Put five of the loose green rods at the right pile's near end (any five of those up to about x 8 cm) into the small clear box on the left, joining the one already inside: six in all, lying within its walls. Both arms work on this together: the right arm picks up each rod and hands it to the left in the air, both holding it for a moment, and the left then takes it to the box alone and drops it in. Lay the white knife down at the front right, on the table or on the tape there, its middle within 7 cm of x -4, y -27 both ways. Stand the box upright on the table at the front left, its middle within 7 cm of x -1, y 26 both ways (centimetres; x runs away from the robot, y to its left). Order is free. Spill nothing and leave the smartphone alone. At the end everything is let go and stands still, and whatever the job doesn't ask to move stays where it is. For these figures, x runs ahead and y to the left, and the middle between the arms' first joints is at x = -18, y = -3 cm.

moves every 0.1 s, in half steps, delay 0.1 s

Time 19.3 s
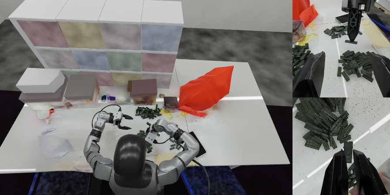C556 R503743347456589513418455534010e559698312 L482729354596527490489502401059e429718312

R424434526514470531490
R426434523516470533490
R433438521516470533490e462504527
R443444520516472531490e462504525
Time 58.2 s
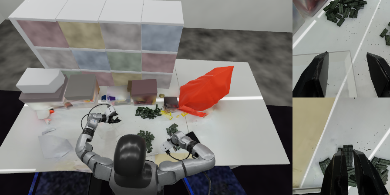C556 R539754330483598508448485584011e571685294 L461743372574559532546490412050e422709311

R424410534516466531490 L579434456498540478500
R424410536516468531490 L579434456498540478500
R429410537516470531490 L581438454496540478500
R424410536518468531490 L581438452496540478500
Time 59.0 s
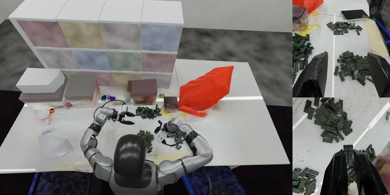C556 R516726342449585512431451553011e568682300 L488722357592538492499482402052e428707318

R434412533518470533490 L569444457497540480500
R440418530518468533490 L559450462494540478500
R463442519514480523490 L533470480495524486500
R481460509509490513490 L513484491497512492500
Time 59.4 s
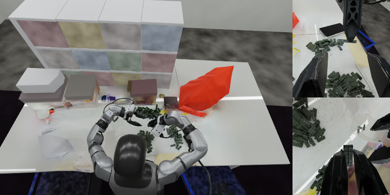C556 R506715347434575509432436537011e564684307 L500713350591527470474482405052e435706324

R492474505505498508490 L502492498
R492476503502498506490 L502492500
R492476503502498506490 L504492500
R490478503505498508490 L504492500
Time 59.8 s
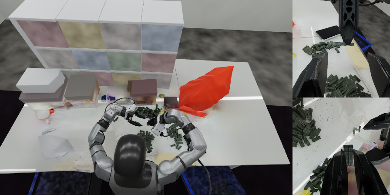C556 R506714347433573508433434534011e563684308 L501713350591526467471482406052e436706324

R492484503502498506490 L504494498
R494490500 L502496498
R496496500
hold
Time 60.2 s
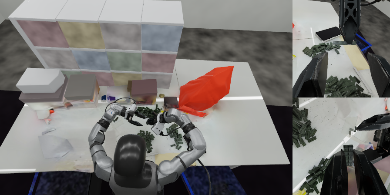C556 R505712348431571509434432533011e563684309 L501712350591525467471482406052e436706325

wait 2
L512500497
L522502496
L526504496
L522506496
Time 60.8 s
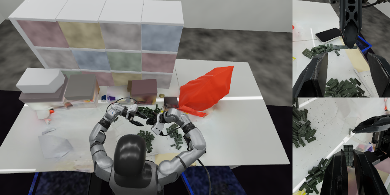C556 R504712348430571509434432533011e563684309 L503712349591525467470482406052e437706325

L518506497
L512504497
L510504497
L512506497
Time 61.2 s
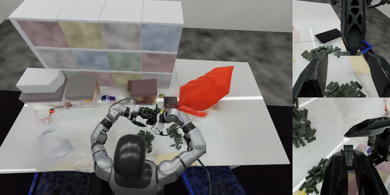C556 R504712348430571509434432533011e563684309 L506713349591525467470482406052e439707325

L516506495
L510506495
L504504498500498502460
L500504500500498502460
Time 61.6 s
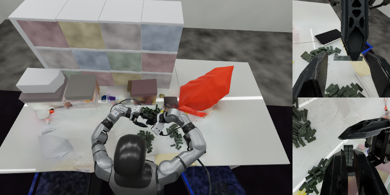C556 R504712348430571509434432533011e563684309 L508713348591525467470483406045e440707326

L500504500498498502462
L498504500498500500469
L498504500498500500469
L498504500500500500469
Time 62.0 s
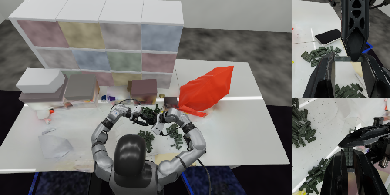C556 R504712348431572508434432533011e563684309 L508713348591525467471483406032e440707326

hold
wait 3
R500498502502500500514
R500498502502500500514
R500498500500500500511
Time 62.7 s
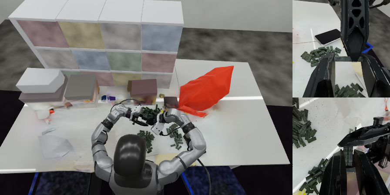C556 R504711348430571508434432533017e563684309 L508713348591525467470483406032e440708326

hold
hold
hold
hold
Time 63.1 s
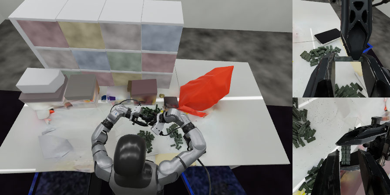C556 R504711348430571508434432533023e563684309 L508714348591525467470482406032e439708325

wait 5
L486514525498486504490e492500497
L440558585499452516490e469504484
L362614646498410534490e441506466
L274656675502380554490e422504448
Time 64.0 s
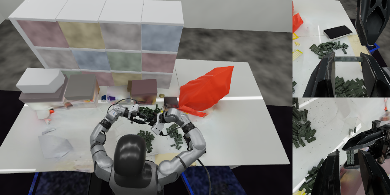C556 R504711348431571508434432533023e563684309 L501719357594530483489481403032e436708324

L330608615503418540490e447500464
L300596587505422546490e453494461
L282588562505424548490e457492459
L281580544503430548490e457490459
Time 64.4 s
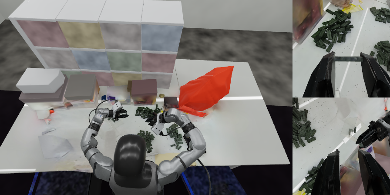C556 R504711348431571508434432533023e563684309 L466740378576555534547488413032e427707317

L383538517504464526490e478494480
L460514503503490510490
L488508497
L494506496
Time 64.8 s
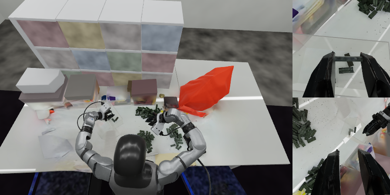C556 R504711348431571508434432533023e563684309 L446746382557565550566499425032e422706313

L494506496
L494506496
L496506496
L496504498
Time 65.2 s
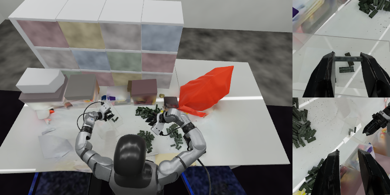C556 R504711348431571508434432533023e563684309 L446747382557565550566499425032e422706313

hold
hold
hold
hold
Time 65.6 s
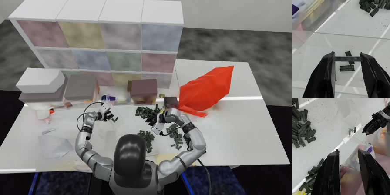C556 R504711348431571508434432533023e563684309 L445747382557565550567499426032e422706313

R504506502500504498500e502500498
R512520505494510494500e504502496
R525544508487520487500e505504492
R537570507480528479500e507508489
R552590504476538472500e511510485
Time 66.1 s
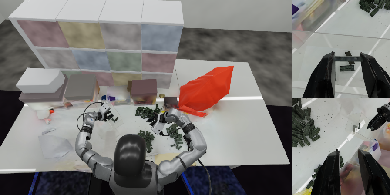C556 R507715349434575510435437541023e564684308 L445747381557565550567499426032e422706313

R566602501472544468500e513512483
R580610492471548464500e513512481
R591614483471550460500e513510479
R600612471471552456500e512508477
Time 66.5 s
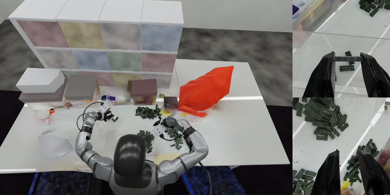C556 R518732348452587511439458568023e566686305 L445747382557565550567499426032e422706313

R604604462473550454500e513508479
R605592452475546456500e513508479
R600578447479542457500e511508479
R592564445483536459500e509506481
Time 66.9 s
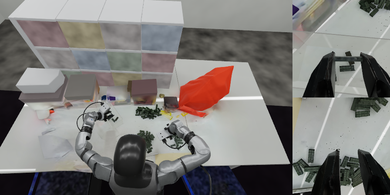C556 R535749341478597505456485589023e568687301 L445747382557565550567499426032e422706313

R577550450485528465500e507504485
R561536461490520473500e505504488
R542524473495512480500e503504492
R523514484497504488500e502502496
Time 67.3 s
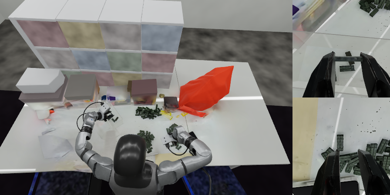C556 R547756334496600499471500596023e569687299 L445747382557565550567499426032e422706313

R512508493500500494500
R508506495
R504502498
R504502498
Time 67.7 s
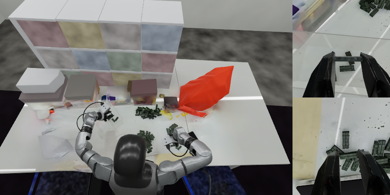C556 R549757333499600498473502596023e569688298 L445747382557565550567499426032e422706313

R504504498
R504504498
R502502498
hold
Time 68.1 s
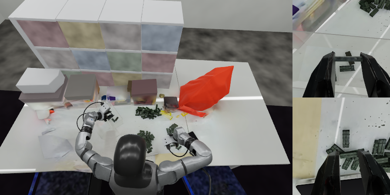C556 R549758333500600499472501596023e569688298 L445747382557565550567499426032e422706313

hold
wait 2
R502512500 L502502500
R500524500 L502504500
R500534502 L500506500
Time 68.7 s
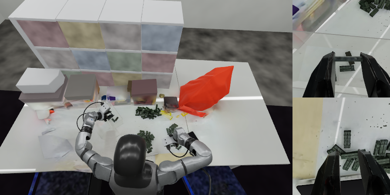C556 R549759332500600498472502596023e569688298 L445747382557565550567499426032e422706313

R498526504 L502506498
R500526504 L502514498
R500528504500502500500 L502520498
R500524502 L502518498
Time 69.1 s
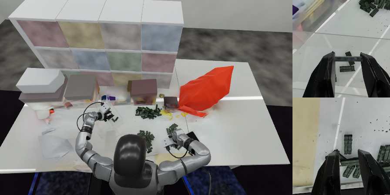C556 R549763332500600498472502596023e569691299 L445748382557565550567499425032e422707313

R500520504 L500520496
R500520502 L500524496
R498520502 L502524498
R500514502 L500520498
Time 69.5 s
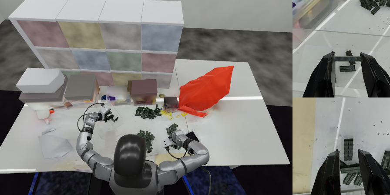C556 R549767332500600498473502596023e568693300 L445750382557565550567499425032e423708313

R498508502 L500514496
R498504500 L502510496
R496502500500500500476 L502508496498500500515
R498502500500500500476 L502506496498500500515
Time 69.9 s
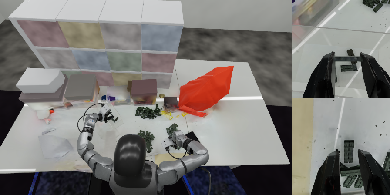C556 R549768332500600498473502596017e568694300 L445752382557565551567500426032e423709313

R498502500500500500489 L504506496498500500513
R496502500500498502490 L504506496
R498502500500500500490 L502504498
hold
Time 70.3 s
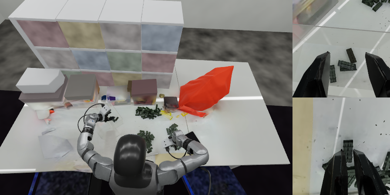C556 R549768332500600498473502596011e568694300 L445752382557566550567499426046e423709313

hold
R492490503502496504490 L512494493500504498500
R488478505504492506490 L521488488500506496500
R475456512509480513490 L539472481501518490500
R465440519515472519490 L549458478503524486500
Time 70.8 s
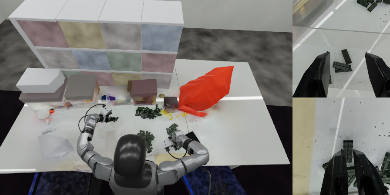C556 R549767333498600500470500596011e568693300 L448752380559565548564498423046e423709313

R450428524518464523490 L560448474503530484500
R440424524518462525490 L568440471505532484500
R434420527520462527490 L572438469505532484506
R436422525518464527490 L572436469505532482506
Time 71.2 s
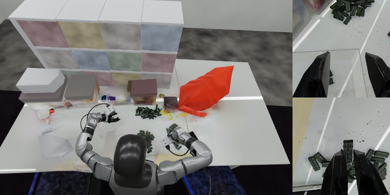C556 R541755337486599509453486587011e570687298 L458745375572560536550493414047e422707312

R436422525518464527490 L574434469505532482505
R434420525518464525490 L572434469505530482500
R438420527518466525490 L574434467505532482500
R438420529518466525490 L574436467505532480500
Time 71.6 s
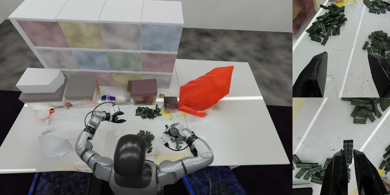C556 R531743341469594514438469572011e569684298 L471736369583552522532490406053e422706313

R438420529518466527490 L574436465505532480500
R436420529518464527490 L574438465505532482500
R436418529518464527490 L574436465505532482500
R434416529518464527490 L574438465503532482500
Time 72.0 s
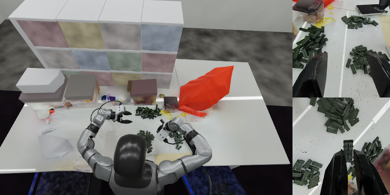C556 R521731345454588515430454554011e568683301 L483726363590542507512489401053e425706316

R436416529518466527490 L571440463503532482500
R436416529518466527490 L571442463503532482500
R444422524520466529490 L564448465503534482500
R449426522520466529490 L556454470503534482500
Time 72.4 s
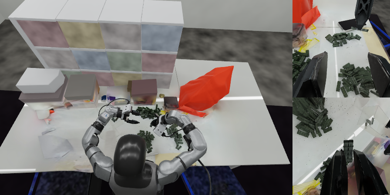C556 R510719350440579511427440533011e563684308 L496717357594533489492490401053e430705321

R471448514514478521490 L531470484501520488500
R485464509507490512490 L512484495502508494500
R496478504502498506490 L502492500
R492480501502498506490 L502492502
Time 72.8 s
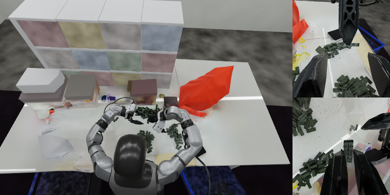C556 R506714352433573509429433521011e560685313 L501713354594527478480491402053e434705324

R492482501502498506490 L502492502
R492482501502498506490 L502492502
R494484500 L502494500
R496490500 L502494500
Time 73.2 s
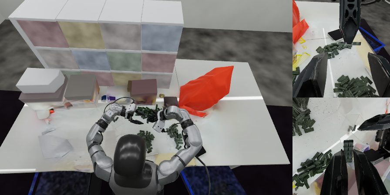C556 R505712352431572509430431520011e560685313 L501713354594527479480491402053e434705324

R498496500 L500496500
hold
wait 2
L512500495
L520500493
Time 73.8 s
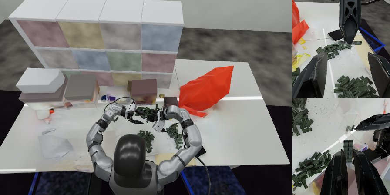C556 R505712352431572509431431519011e560685313 L502712354594527478480492402053e434705324

L525502490
L521504490
L519506491
L511506491
